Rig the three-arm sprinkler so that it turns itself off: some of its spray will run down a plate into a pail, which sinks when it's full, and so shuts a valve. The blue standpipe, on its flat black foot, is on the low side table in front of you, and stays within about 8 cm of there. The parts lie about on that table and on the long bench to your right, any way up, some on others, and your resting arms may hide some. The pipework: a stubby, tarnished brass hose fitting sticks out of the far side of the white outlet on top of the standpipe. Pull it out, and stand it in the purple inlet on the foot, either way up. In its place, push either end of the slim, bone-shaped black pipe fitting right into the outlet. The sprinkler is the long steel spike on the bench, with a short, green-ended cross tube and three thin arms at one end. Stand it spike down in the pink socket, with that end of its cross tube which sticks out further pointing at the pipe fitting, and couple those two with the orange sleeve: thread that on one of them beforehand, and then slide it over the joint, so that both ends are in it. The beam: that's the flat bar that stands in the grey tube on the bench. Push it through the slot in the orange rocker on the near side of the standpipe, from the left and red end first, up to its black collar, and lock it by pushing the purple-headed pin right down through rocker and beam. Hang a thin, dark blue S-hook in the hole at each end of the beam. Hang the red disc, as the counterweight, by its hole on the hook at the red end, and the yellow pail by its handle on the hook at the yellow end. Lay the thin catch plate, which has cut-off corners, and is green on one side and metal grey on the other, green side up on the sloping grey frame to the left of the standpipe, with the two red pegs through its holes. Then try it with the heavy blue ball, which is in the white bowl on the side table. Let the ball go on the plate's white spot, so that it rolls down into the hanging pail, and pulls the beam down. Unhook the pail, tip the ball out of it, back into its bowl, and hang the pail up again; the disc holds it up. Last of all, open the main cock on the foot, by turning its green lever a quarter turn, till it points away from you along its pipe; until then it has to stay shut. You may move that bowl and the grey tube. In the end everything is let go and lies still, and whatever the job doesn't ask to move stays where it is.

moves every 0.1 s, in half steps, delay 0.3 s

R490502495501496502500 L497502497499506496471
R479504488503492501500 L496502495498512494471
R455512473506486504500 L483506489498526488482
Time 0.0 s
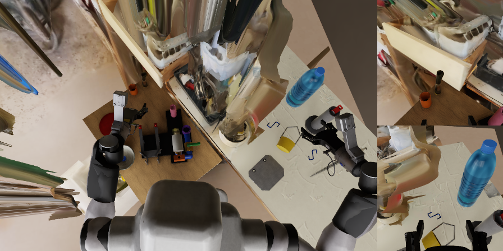C573 R609747331470560574593502536070e605749217 L451775361516557581598498482071e424768235

R433518460507478508500e476492443 L481508483496538482500
R413530445508474512500e465488423 L468510481492540482500
R405544434506472511500 L480508479488544477500e393428520
R397550430507472514500 L491502480481544475500e408430540
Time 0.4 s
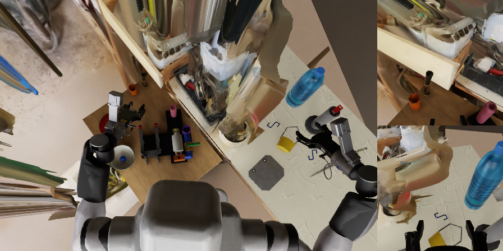C573 R602748327463556574590503544070e601750214 L452775359534555576593489466043e416764234

R394552433508474516500 L500496481477542476500
R394554437506474517500e452470428 L520484485473538476500
R394556439505474515500e470456432 L531480485468536475500
R394566437505474513500 L545472484464534475500
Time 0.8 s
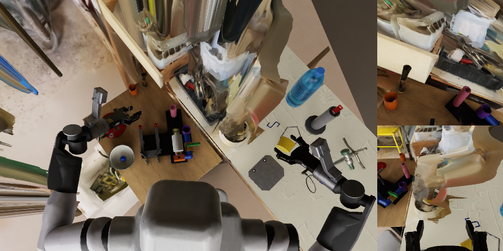C573 R583755315444548568579505561070e592749200 L452776353567552553573467440043e397751239

R391562443505476513500 L552470484460530476500
R389560450506474513500e495470472 L561466481456526477500
R387558455508474512500e518470483 L567464481453522480500e508470584
R386564457507472508500 L569464478452520483500e500452580
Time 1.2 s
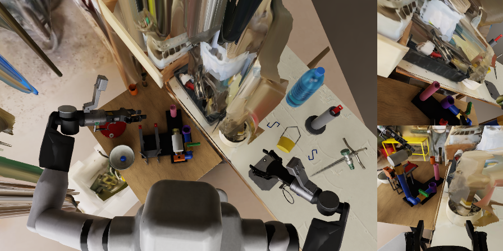C573 R561766303428538558565508575070e584745189 L461772348587546519547438437043e392744255

R384562464508472506500 L563472474449520488500
R397548479510476505500e527512524 L555480468448518491500
R411538487510480503500e534512531 L545488465447518495500
R440530485506484500500 L530498464453516497500
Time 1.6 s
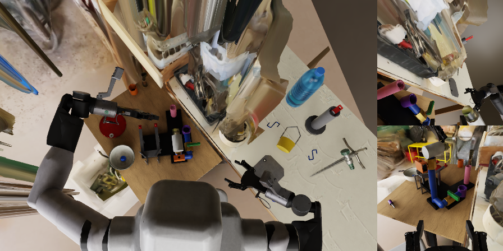C573 R539779295416530546549505587070e584742187 L475764342594532490525413458043e393737271

R461516492504490501500 L519502464456516496500
R483508500 L510506473470512498500
R494500502e522494509 L503508484482506502500
Re522492507 L500502494492502501500
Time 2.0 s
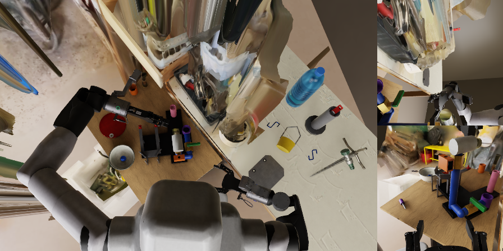C573 R523786292411526536538500593070e587744191 L484760334594516469514401491043e393721285

R499502496
hold
hold
hold
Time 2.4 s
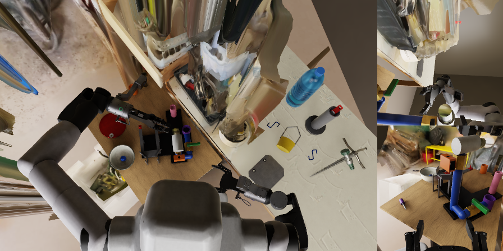C573 R522787292410526536537500593070e589744193 L485761331592511463513401502043e396716290

L510500499
L517502494
L530504488
L537506485e508490510
L533504484e509484514
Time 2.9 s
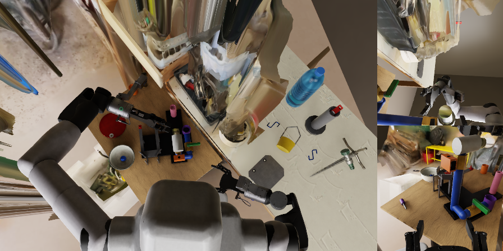C573 R522787292410526535537500593070e589744193 L486761331592512464513401502043e396716290

L523506486
L513502494500502500460
L505500496500502500460
L502502499500500500471
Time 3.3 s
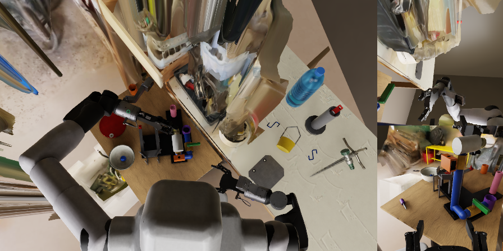C573 R522787292410526535537500593070e589744193 L492762329593511464513401502043e397715292

L500502500500500500475
L500502500500500500475
L500502500500500500475
hold
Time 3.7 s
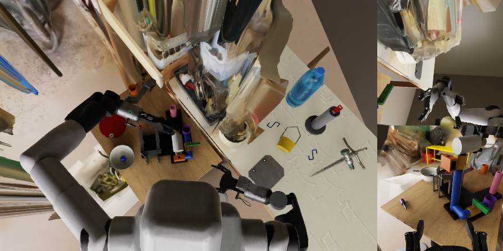C573 R522787292410526535537500593070e589744193 L493762329592511463513401502025e397715292

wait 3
L500502511
L497500522
L495502534
L495502540
L495502540503498503490e526484527
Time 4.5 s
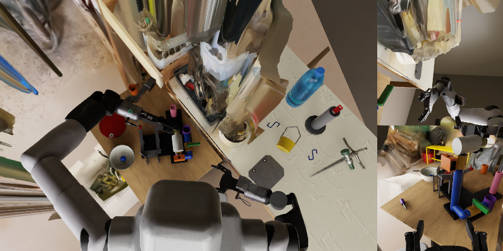C573 R522787292410526535537500593070e589744193 L493762330592511463512401502025e398715293

L496500537505500502490e526480527
L496502531521504505490
L501502527534504507490
L502498531547506507490
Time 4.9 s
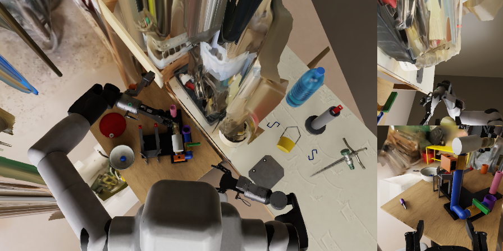C573 R522787292410526535537500593070e589744193 L492763337592512463513401501025e403714297

L505498534553510507490
L509498537555510506490
L512498534557512506490
L517500530556514504490
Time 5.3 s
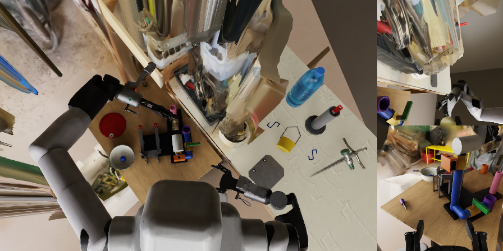C573 R522787292410526535537500593070e589744193 L492765343590527465518405473025e404710299

L518500528556514502490
L524506519555516500490
L528510514554518498490
L532522500553522494490
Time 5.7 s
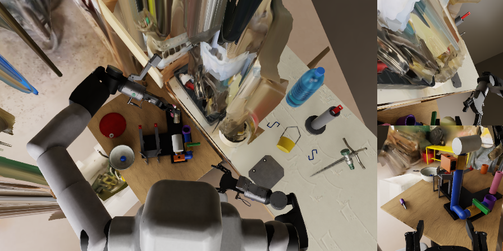C573 R522787292410526535537500593070e589744193 L494767350585545472518426436025e405707300

L534530488553524494490
L531554468547522494490
L529568456542522494490
L514578455528516496490e490544482
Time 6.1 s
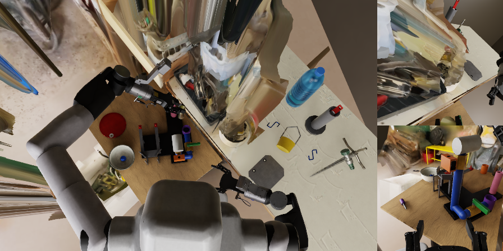C573 R522787292410526535537500593070e589744193 L500771353582553481506458409025e404708300

L503574461519508500490e490544482
L499554479510502499490
L502534489
L502516499
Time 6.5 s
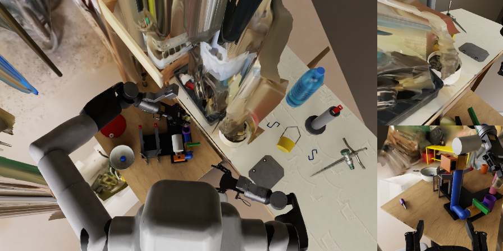C573 R522787292410526535537500593070e589744193 L504785346581556486492486401025e403713298

L500506500
hold
hold
hold
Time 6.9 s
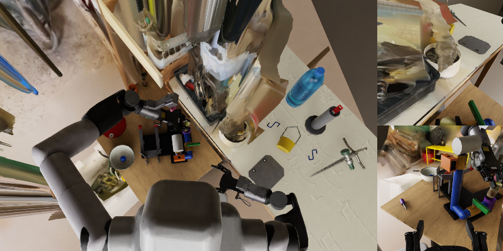C573 R522787292410526535537500593070e589744193 L504791344581556486491488401025e403717297

hold
L500502500502500495490
L499504498506502492490
L497510499504496494490
L496512501502492499490
L499510498502486499490
L502506499506482498490
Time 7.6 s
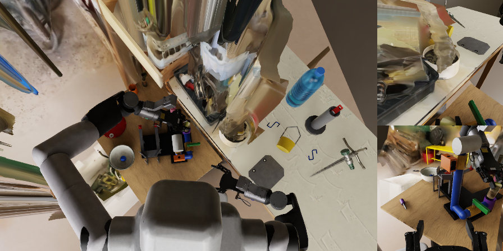C573 R522787292410526535537500593070e589744193 L504792344583554488491491401025e403718296

L497506499507478495490
L497504499507478495490
L495502498510478492490
L495502498511480490490
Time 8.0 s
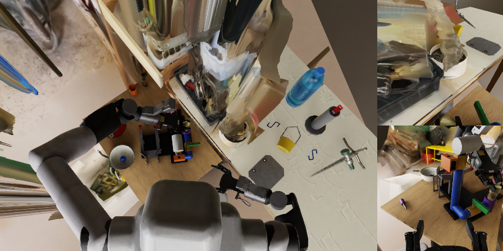C573 R522787292410526535537500593070e589744193 L504794344585553499502495400025e400719293

L495502498509482490490
L495502498506486494490
L497500499503492497490
hold
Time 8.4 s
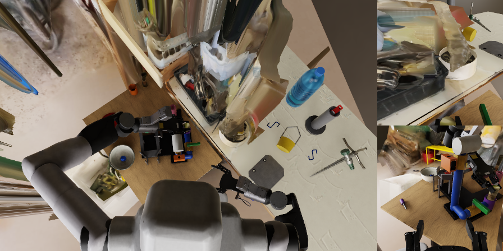C573 R522787292410526535537500593070e589744193 L503795344587547515516501401025e395721287

hold
hold
hold
hold
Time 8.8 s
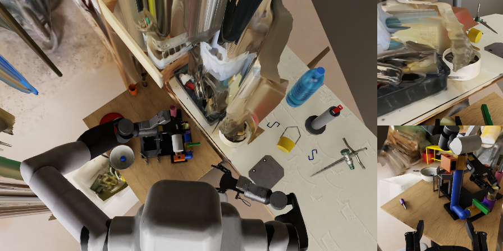C573 R522787292410526535537500593070e589744193 L503795344587545521521503402025e394722285

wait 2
L500506500501500497490
L500512500501500496490
L500520500
L500520500
L498514501
L498508501
L498508501
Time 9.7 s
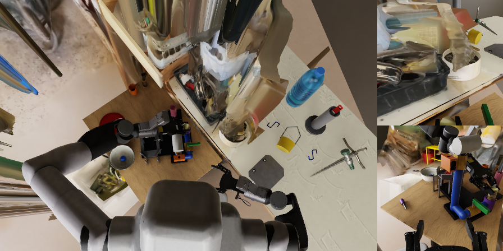C573 R522787292410526535537500593070e589744193 L503797344588543521521503402025e394724285

L498508501
L498508501
L498508501
L498508501
L498508501
L498508501
L498508501
L498508501
L498508501
L498508501
L498506501499500503514
L498502501499500503509
L498502501499500503507
hold
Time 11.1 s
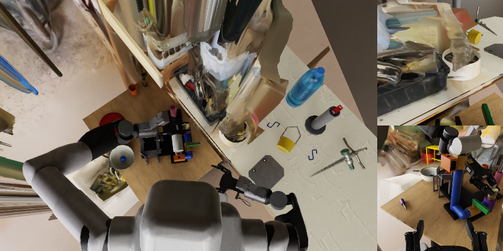C573 R522787292410526535537500593070e589744193 L503797344588542521521503402026e395724285

hold
hold
hold
hold
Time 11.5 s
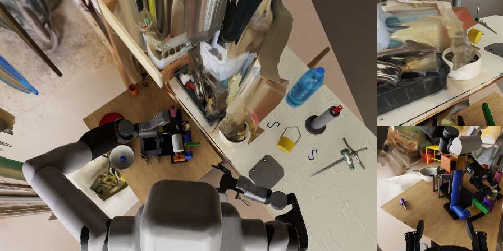C573 R522787292410526535537500593070e589744193 L503797344588543521521503402034e394723285

L495490498
L488476496
L467454497500498500506
L451440498500496500506
L435430520498484501500
L430426541497474503500
L420428555496468506500
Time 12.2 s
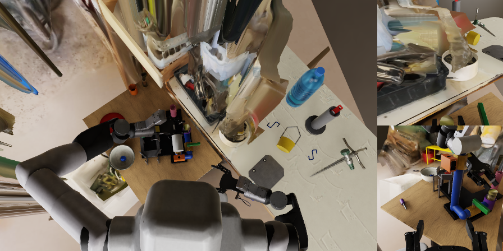C573 R522787292410526535537500593070e589744193 L499791343587544521522502402037e390720282

L412430562496464508500
L407448568500464511500
L407462568502466512500
L408488570502468512500e492498477
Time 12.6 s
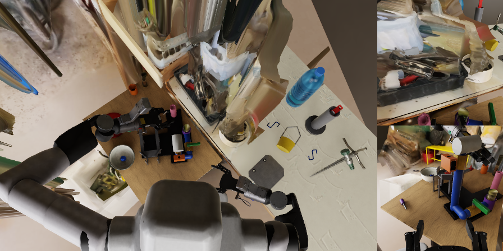C573 R522787292410526535537500593070e589744193 L483778351580548535540499409039e383711273

L409506574505468513500e497508491
L416538576504474511500
L424558575504480511500
L443576579505486507500
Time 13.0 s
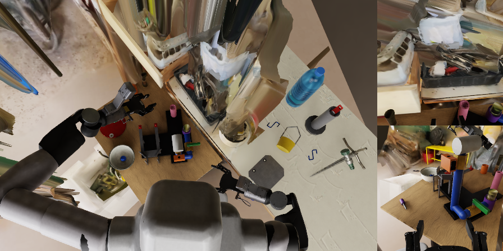C573 R522787292410526535537500593070e589744193 L465772365565554553561504421039e380708267

L457588578505492502500
L476592572501500497500
L487588566500506494500
L494562549501504496500e546552541
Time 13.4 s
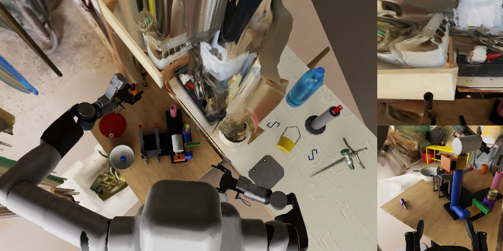C573 R522787292410526535537500593070e589744193 L451783381555555563570511430039e383713273

L493544530499502498500e534540524
L498520513
L498508505
hold
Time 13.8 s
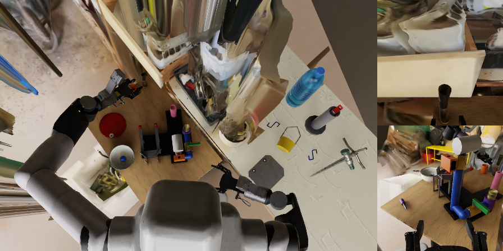C573 R522787292410526535537500593070e589744193 L449798393558553562568509428039e392722283

hold
hold
hold
L509508507
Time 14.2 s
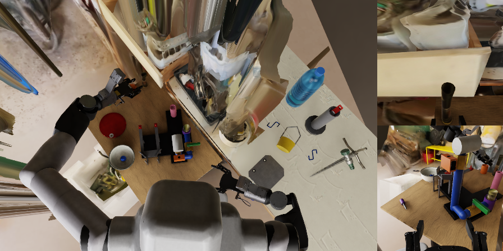C573 R522787292410526535537500593070e589744193 L448799394559552562568509428039e394724285

L516514516
L527520522
L529522528503500501500
L528522526
L522520522
L512512511500498500461
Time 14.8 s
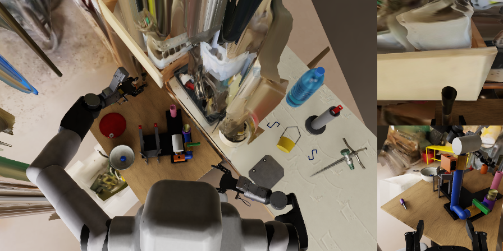C573 R522787292410526535537500593070e589744193 L452802397559552562568509428039e398727288

L503504503500498500461
L498500501500500500474
L500498500500500500481
L498500501500500500481
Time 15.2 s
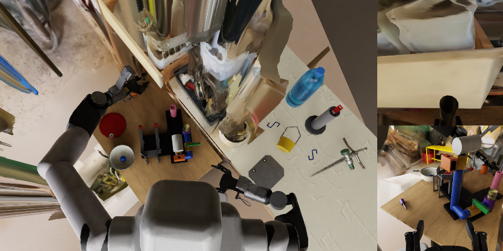C573 R522787292410526535537500593070e589744193 L456805401558552563569510428023e403729291

L500500500500500500481
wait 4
L500486500
L500472500
L500450500503502501490
L502436495507504502490
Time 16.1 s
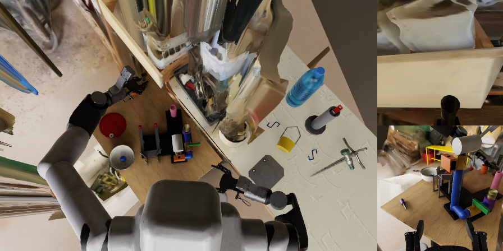C573 R522787292410526535537500593070e589744193 L456805401558552562568510428020e403729291

L512434479520510508490
L521442463530518513490
L535442441539524514490
L538438432546526516490
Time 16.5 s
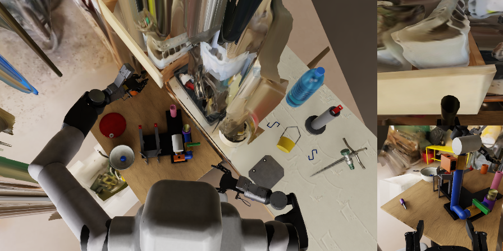C573 R522787292410526535537500593070e589744193 L456796399559550563567515427020e398725288

L543440422548524517490
L542442420548522517490
L547448416550522516490e473498452
L547454416552520516490e479504457
